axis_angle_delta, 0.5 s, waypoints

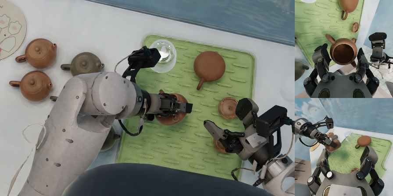R 379 -105 153, 64 76 -15, 65 -63 -42, 106. L 369 3 111, 19 -58 -79, 8 -79 60, 84. Camera 179 18 1012, 22 5 -97, 22 -98 0

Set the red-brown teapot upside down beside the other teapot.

right position: 0.4 3.7 3.2; rotation: 0.81 -0.52 0.27 24.0
left position: 2.7 0.6 3.5; rotation: -0.82 0.54 0.18 33.5; gripper: 4.3
